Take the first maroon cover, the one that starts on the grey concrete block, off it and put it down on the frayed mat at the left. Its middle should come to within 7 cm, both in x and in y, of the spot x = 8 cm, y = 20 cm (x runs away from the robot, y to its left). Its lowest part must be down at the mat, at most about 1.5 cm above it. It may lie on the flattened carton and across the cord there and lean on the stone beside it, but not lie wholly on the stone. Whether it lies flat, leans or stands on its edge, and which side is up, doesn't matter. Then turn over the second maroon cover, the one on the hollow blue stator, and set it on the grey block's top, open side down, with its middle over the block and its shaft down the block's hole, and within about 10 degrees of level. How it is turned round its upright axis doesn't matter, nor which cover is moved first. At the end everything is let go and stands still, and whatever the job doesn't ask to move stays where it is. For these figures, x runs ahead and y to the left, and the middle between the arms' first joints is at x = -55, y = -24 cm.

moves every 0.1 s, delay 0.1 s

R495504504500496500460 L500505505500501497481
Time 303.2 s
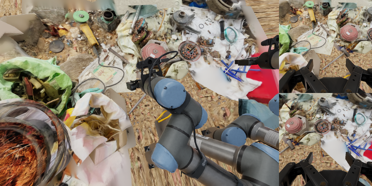C572 R651670349489589545597500523088 L518667314485587547596501528087

R490509509500492499460 L501510511500502494481
R478520520499483498460 L501522524499504486481
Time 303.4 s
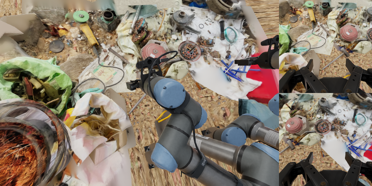C572 R650670350488588545597500525078 L518667315487587547596499528081

R470528527498477496477 L502530533499505481494
R459538536497469496494 L502540545498507475500
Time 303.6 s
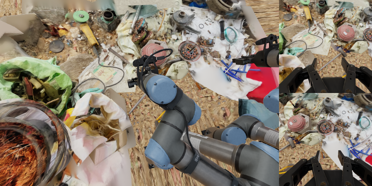C572 R644675355483589542592498540046 L518673321500589546596487524068

R454543540497465495500 L503545550498508472500
R450546543497463495500 L503548554498509470500
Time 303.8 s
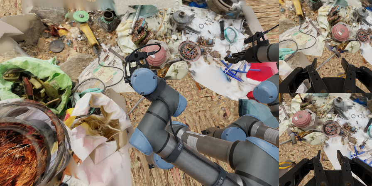C572 R638681360479590538584497554046 L519679328512588546595476521068

R450545544498462495500 L503549554498509469500
R450543544498463495500 L503548554498509470500
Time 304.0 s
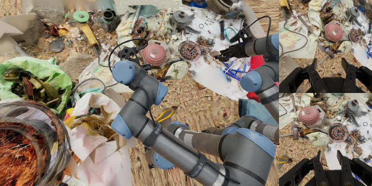C572 R629689368474592531569495572046 L519688337531584543589458517068

R451544544498462495500 L502548554498509470500
R450544544498463495500 L502547554498509470500
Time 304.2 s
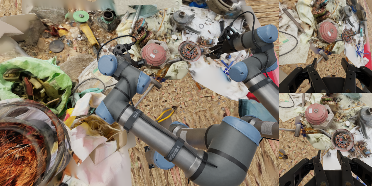C572 R620697376471593523550495586046 L520697347549577540581442512068

R450545543497462496500 L502548554498509469500
R449545543497464496500 L503548554498509471500
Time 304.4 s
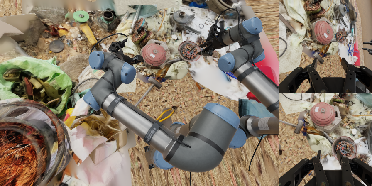C572 R612705384469594514528495596046 L520705357565567536569428509068

R450545541497465495500 L503549553499508472500
R449546540498469496500 L503550552499507475500
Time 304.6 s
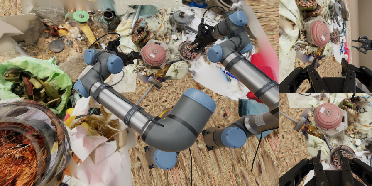C572 R603713391469595505506496600046 L521714367579554531555416506068

R448547538498471496500 L503552550499507476500
R453543533498476497500 L504547545499506481500
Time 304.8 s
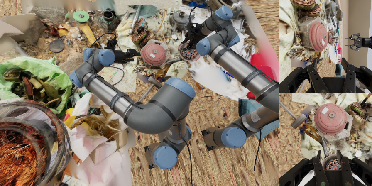C572 R593721399471596498486497599046 L521723376587540527541409505068

R457539529499479497500 L504543539499505483500
R471527520499486498500 L503530528499503489500
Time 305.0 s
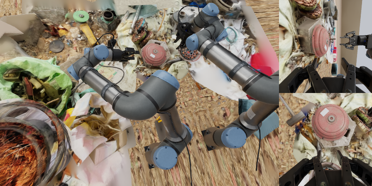C572 R585729405474596493471499596046 L522731384593530523529405504068

R479520515500490499500 L502522520499502492500
R491509506500496499500 L501510509499501496500
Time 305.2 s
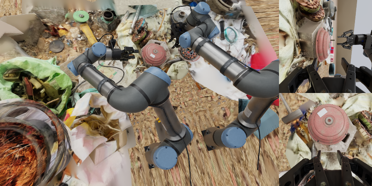C572 R580734408476597491463500593046 L522736389595523521523403504068

R495504503 L500505504
hold
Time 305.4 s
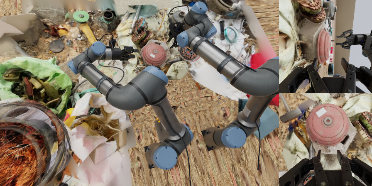C572 R578736410476597490461500592046 L522738391596521521520402505068

hold
hold
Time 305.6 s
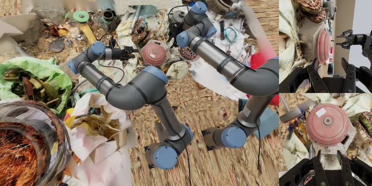C572 R578736410476597490461500592046 L522738391596521521520402505068

hold
R499506500 L503504500
R498511499 L506508501
R496523498 L512516502
R495530496 L516521503
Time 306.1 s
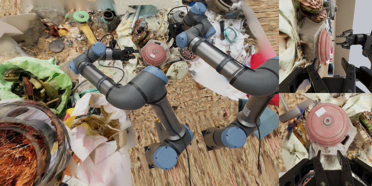C572 R577738410476597490461500592046 L524740391596521521520402505068

R494532496 L520521503
R493527496 L522517504
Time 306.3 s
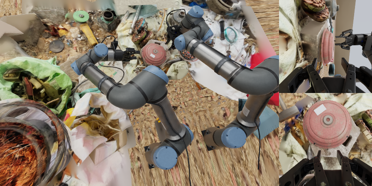C572 R576743409476597490461500592046 L527744391596521521520402505068

R491518495 L522511505
R489512494 L521507505
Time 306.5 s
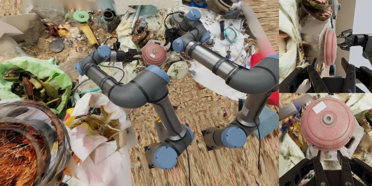C572 R574748408476597490461500592046 L531747392596521521520402505068

R485505492 L516503503
R482504491 L512501502
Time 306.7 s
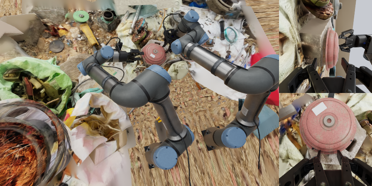C572 R572749407476597490461499592046 L535749393596520520520402505068

R479502490 L505499501
R479502490 L502499501
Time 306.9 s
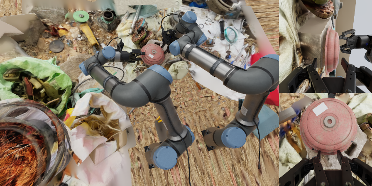C572 R569749406476597490461500592046 L536749393596520520520402505068

R484501492 L500498501
R488501495 L500498501
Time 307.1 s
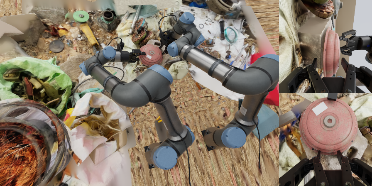C572 R565749404477597490461500592046 L536749393596520520520402505068

R494501498 L500498501
R496501499
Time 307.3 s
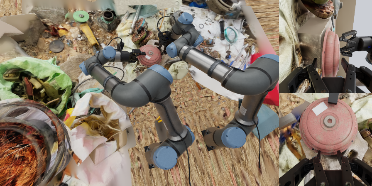C572 R564750403477597490461500592046 L536749393596521521520402505068

hold
hold
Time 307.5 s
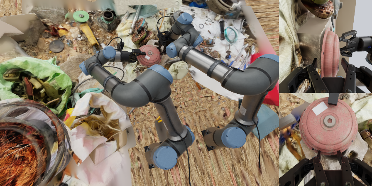C572 R564750403477597490461500592046 L536748393596521521520402505068

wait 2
R502498500499499500508 L500500500501500500460
R504495501499499500508 L500500500501500500460
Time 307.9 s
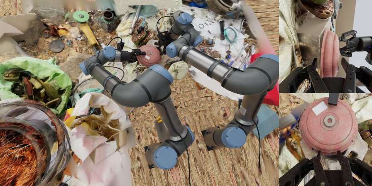C572 R564750403477597490461500592047 L536748393596521521520402505068

R512487504500500500508 L500499500500500500460
R518481507 L500499499499500500460
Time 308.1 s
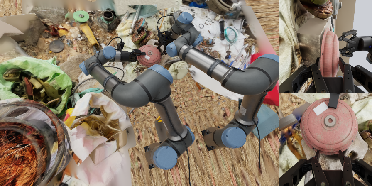C572 R564749403477597489460501592054 L536748393596521521520402504052

R529470510 L500496499499500500460
R536465511501502500500 L500492499500500500460
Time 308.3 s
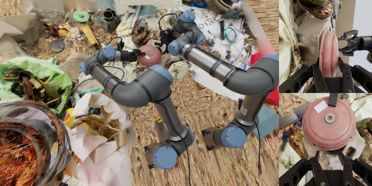C572 R568745405477597490461500592054 L536748393596521521520402505049

R546464512502503499500 L500483499500500500460
R550467511502504499500 L500478500501500500460
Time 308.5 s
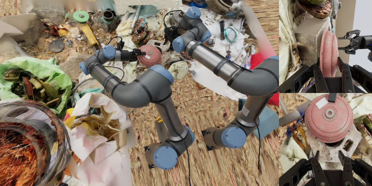C572 R576738407477597491462500593054 L536745393596521521520402505045

R557475510502504499500 L499470500500500500460
R561482509502505499500 L499466500500500500460
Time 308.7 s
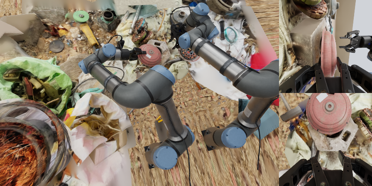C572 R583734409477597492464499593054 L536741393596520521520402505039

R564487508503505498500 L499461500500500501463
R564489508503505498500 L500458500500500501466
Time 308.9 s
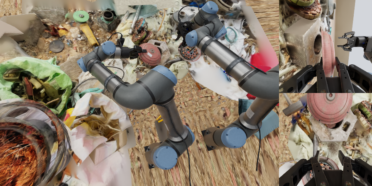C572 R594731410478597494467498594054 L536735393596521521520402505032

R564493507503505498500 L500457500501500500470
R564497507502505498500 L500457500500500500474
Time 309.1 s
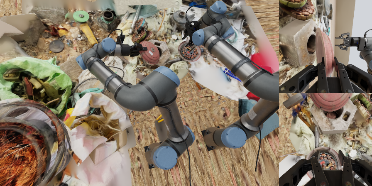C572 R609729412479598497470497595054 L536725393596521521520402505023

R558502506502504498500 L500461500501500500477
R552504505502504499500 L499465500500500500478
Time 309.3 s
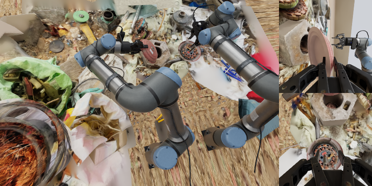C572 R617729413480598498473496596054 L536720393596521521520402505021

R537505503502503499500 L500475499500501500480
R526503502 L499483500500500500482
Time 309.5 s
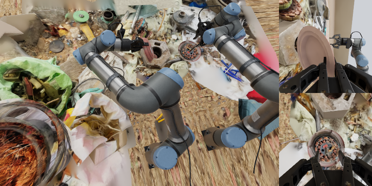C572 R625731414480598500475495597055 L536714393596521521520402505018

R512501501 L500492500500500500482
R506500500 L500496500500500500482
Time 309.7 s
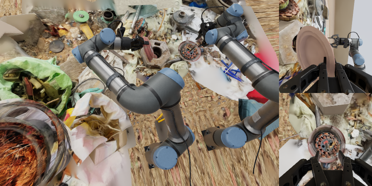C572 R629731414481598500476495597055 L536711393596521520520402505017

R502500500
hold
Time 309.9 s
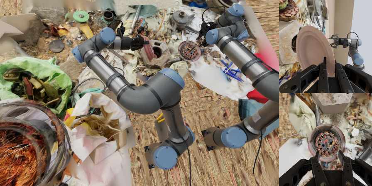C572 R630731414481598501476495597055 L536711393596521520520402505017

hold
hold
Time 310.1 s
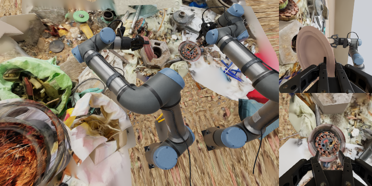C572 R630731414481598501476495597055 L536710393596521520520402505017

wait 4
R499502499 L495500498499500504490
R498506499 L491500496498500508490
R497513499 L481499491496500518490
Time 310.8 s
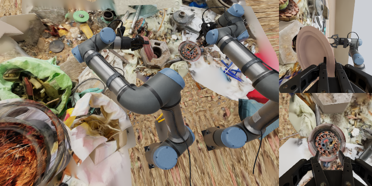C572 R630732414481598501476495597055 L535711393595525520525403506017

R495519499 L473498488494499524490
R494526498 L462500483492499533490
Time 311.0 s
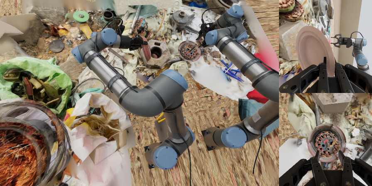C572 R630735414481598501476494597055 L531710391590539519538408508017

R493528498 L457503481490499537490
R493528499 L453512478490500540490
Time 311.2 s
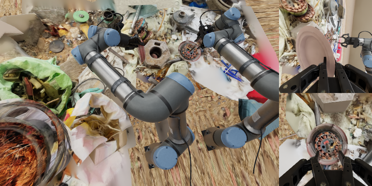C572 R628739414481598501476494597055 L523711387579560516558420513017

R494527499 L452518477489500540490
R495523500 L452527476490500540490
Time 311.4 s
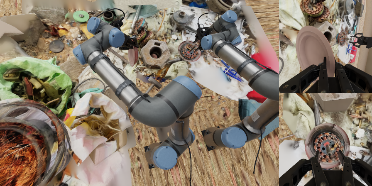C572 R628743414481598501476494597055 L517713384566574513572433517017

R496520499 L451530476490499540490
R497514500 L452533476490500540490
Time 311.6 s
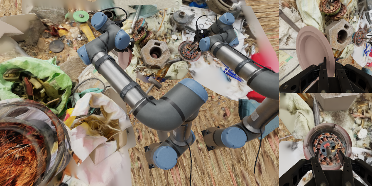C572 R627747414481598501476494597055 L505719379539592506589461521017

R498511499 L452532476490500540490
R498506500 L458535478490500538490
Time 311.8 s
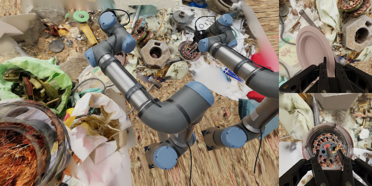C572 R626749414481598501476494597055 L499724376521598502595479523017

R499504500 L463538478491499537490
R499502500 L473544482492500533490
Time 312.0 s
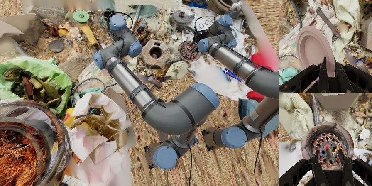C572 R626749414481598501476494597055 L491730372497600495597504523017

R499502500 L478547483492500532490
R499502500 L486546488493500525490
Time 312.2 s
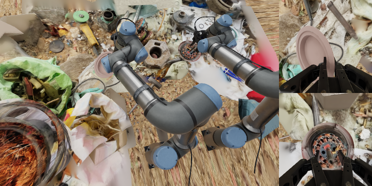C572 R626749414481598501476494597055 L486738368476597491594526523017

L490542490494499521490
L495532494497500512490
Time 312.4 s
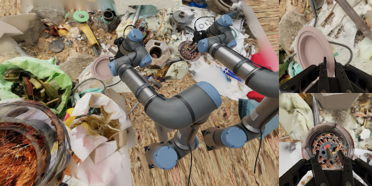C572 R626750414481598501476494597055 L484746366461591486589541521017

L497526496498500508490
L498517498
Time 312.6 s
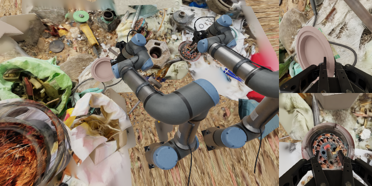C572 R626750414481598501476495597055 L483752365454587485585548521017

L499515499
L500509499
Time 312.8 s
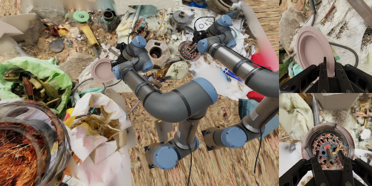C572 R626750414481598501476495597055 L482755365452587484584550520017

L500507499
L500504499
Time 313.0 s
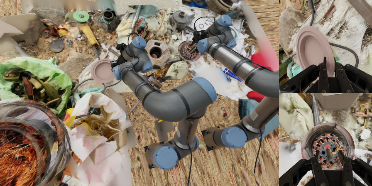C572 R626750414481598501476495597055 L482756365452587484584550520017

L500503500
L500502500
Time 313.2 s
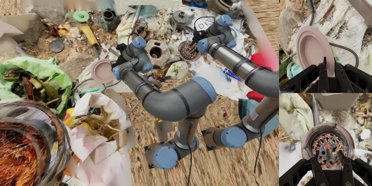C572 R626750414481598501476495597055 L482756365452587484584550520017

L500502500
hold
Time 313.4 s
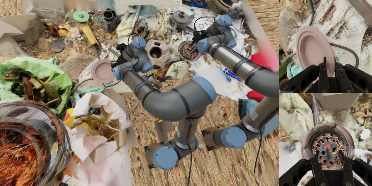C572 R626750414481598501476495597055 L482756365452586484584550520017

hold
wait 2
R500500500500500500460 L500500500500500500540
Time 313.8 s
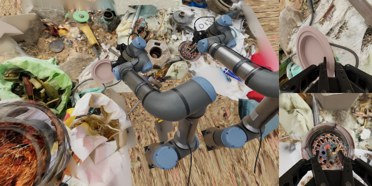C572 R626750414481598501476495597055 L483757365452586484584550520017

R500500500500500500460 L500500499500500500540
R500500500500500500460 L500497500500500500540
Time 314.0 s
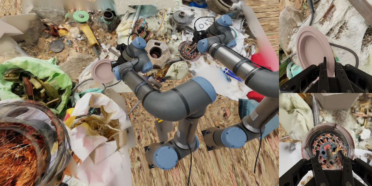C572 R626750414481598501476495597044 L483757365452586484584550520021

R500500500500500500465 L501494500500500500538
R500500500500500500481 L503487501500500500526
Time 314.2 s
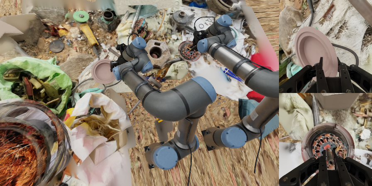C572 R626750414481598501476495597017 L483757365452586484584550520042

R500500500500500500485 L505482502500500500514
R500499500500500500485 L512471505501501499500
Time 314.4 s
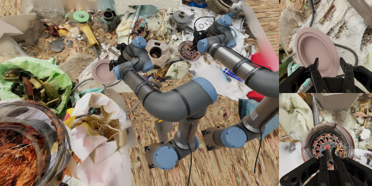C572 R626750414481598501476495597015 L483754365452586484584550520061

R500498500500500500485 L517464507501502499500
R500491500 L528455512503507495500
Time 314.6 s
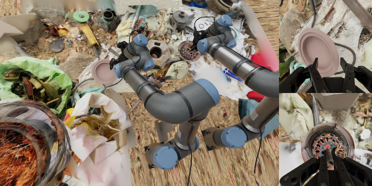C572 R626750414481598501476495597015 L486748366453587485585549520063

R500484500 L533453515505512492500
R497469499503500501490 L540452519508520487500
